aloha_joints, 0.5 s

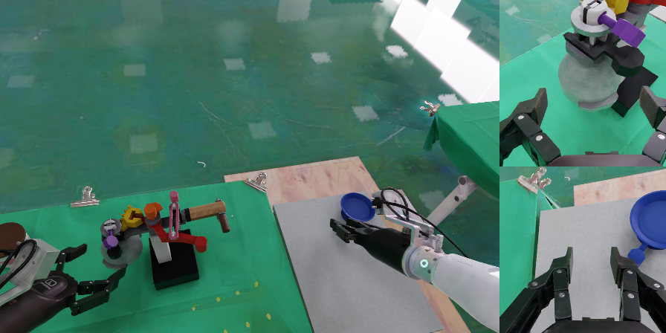R joints 64 -31 -82 64 91 -1 -88, 551 -403 107, 74 10 -67, -3 -98 -19, 42. L joints -56 42 67 -71 -157 -14 -165, 528 135 159, 65 -55 -52, -63 -77 2, 96. Camera 220 -48 763, 63 -19 -75, -20 -98 7
[-0.973, 0.733, 1.170, -1.246, -2.748, -0.241, -2.875, 0.99, 1.121, -0.546, -1.427, 1.120, 1.596, -0.018, -1.541, 0.44]

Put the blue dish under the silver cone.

[-0.973, 0.733, 1.170, -1.246, -2.748, -0.240, -2.875, 1.00, 1.007, -0.525, -1.436, 1.074, 1.548, -0.179, -1.602, 0.44]
